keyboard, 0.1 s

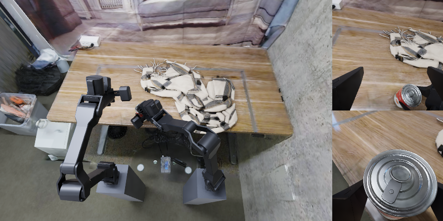R -142 856 490, -58 57 59, 71 0 70, 62. L -233 653 488, 13 57 81, 99 -16 -5, 86. Camera 942, 0 87 50, 100 0 0

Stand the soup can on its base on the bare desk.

R> a1 f1 x40 L> a1 r1 e1 j2 x1
